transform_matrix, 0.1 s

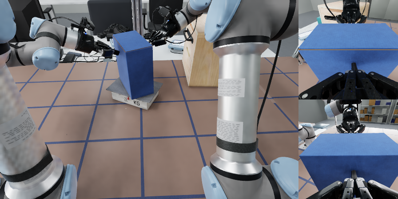R 637 -43 290, -31 82 -48, 94 35 1, 0. L 583 97 288, 32 -82 -47, -93 -36 0, 0. Camera -168 -14 644, 76 -4 -65, -5 -100 -1
right matrix: -0.172 0.937 -0.305 0.637 0.444 0.351 0.825 -0.043 0.879 0.007 -0.476 0.290; gripper: 0.000
left matrix: 0.171 -0.932 0.319 0.583 -0.440 -0.362 -0.822 0.097 0.881 0.000 -0.472 0.288; gripper: 0.000

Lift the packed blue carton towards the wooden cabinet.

right matrix: -0.169 0.935 -0.311 0.636 0.440 0.354 0.825 -0.039 0.882 0.002 -0.472 0.282
left matrix: 0.166 -0.933 0.319 0.583 -0.436 -0.360 -0.825 0.096 0.884 -0.002 -0.467 0.282
